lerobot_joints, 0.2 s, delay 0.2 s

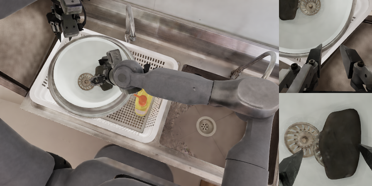R joints 27 89 -74 90 138 -25 39, 378 291 257, 12 51 -85, 71 -64 -29, 88. L joints -95 -66 144 -91 -45 -39 78, 399 399 480, -21 21 -95, -66 69 30, 29. Camera 134 51 1078, 28 6 -96, 34 -94 3
{"right_j1.pos": 27.4, "right_j2.pos": 89.0, "right_j3.pos": -74.3, "right_j4.pos": 90.2, "right_j5.pos": 138.1, "right_j6.pos": -25.5, "right_j7.pos": 39.0, "right_grip.pos": 100, "left_j1.pos": -95.4, "left_j2.pos": -65.7, "left_j3.pos": 144.2, "left_j4.pos": -91.1, "left_j5.pos": -45.3, "left_j6.pos": -39.1, "left_j7.pos": 77.7, "left_grip.pos": 33}

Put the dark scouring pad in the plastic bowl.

{"right_j1.pos": 33.8, "right_j2.pos": 81.4, "right_j3.pos": -67.8, "right_j4.pos": 99.3, "right_j5.pos": 145.9, "right_j6.pos": -29.1, "right_j7.pos": 44.9, "right_grip.pos": 100, "left_j1.pos": -95.4, "left_j2.pos": -65.7, "left_j3.pos": 144.2, "left_j4.pos": -91.1, "left_j5.pos": -45.3, "left_j6.pos": -39.1, "left_j7.pos": 77.7, "left_grip.pos": 34}
